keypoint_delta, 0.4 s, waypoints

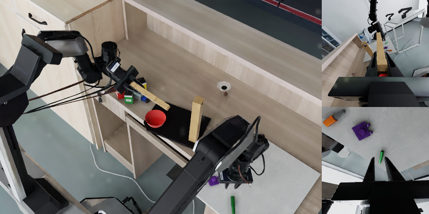R 236 997 516, -3 100 -2, 100 3 1, 25. L -73 823 801, 75 2 -67, -61 42 -67, 18. Camera 1073, 0 75 66, 100 0 0

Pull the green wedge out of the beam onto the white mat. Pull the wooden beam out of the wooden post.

R463459499470481575475483600 L500500500511492512489507488
